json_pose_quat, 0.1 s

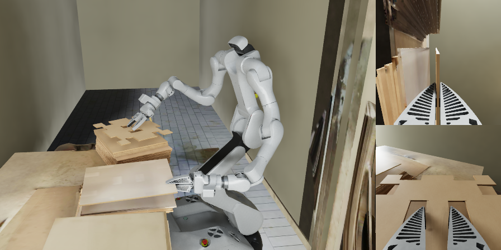R 441 -249 189, 76 23 -60, 29 -96 0, 57. L 409 417 138, 96 -29 0, 0 1 100, 7. Base. Camera 789 1705 912, -32 -88 -34, -94 34 0
{"right": {"position": [0.441, -0.249, 0.189], "rotation": [0.067, -0.886, -0.130, -0.440], "gripper": 0.057}, "left": {"position": [0.409, 0.417, 0.138], "rotation": [0.571, 0.565, 0.423, 0.419], "gripper": 0.007}, "base": [0.000, 0.000, 0.000]}

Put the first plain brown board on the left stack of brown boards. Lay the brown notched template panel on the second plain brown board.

{"right": {"position": [0.445, -0.252, 0.186], "rotation": [0.057, -0.889, -0.111, -0.441], "gripper": 0.046}, "left": {"position": [0.409, 0.416, 0.132], "rotation": [0.571, 0.565, 0.422, 0.419], "gripper": 0.000}}
